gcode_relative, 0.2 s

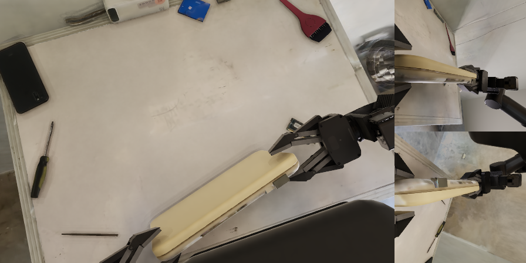R 229 -132 145, -9 97 -24, 95 16 27, 41. L 160 103 148, 45 -86 -23, -88 -39 -27, 43. Camera 166 43 756, 25 -8 -96, -30 -95 0

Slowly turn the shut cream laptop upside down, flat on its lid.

T1 G91 G1 X-2.6 Y0.7 Z-2.5 A-5.4 B0.4 C3.7 S34.9
T2 G91 G1 X-1.0 Y-1.3 Z-3.3 A4.1 B3.2 C-3.4 S35.4
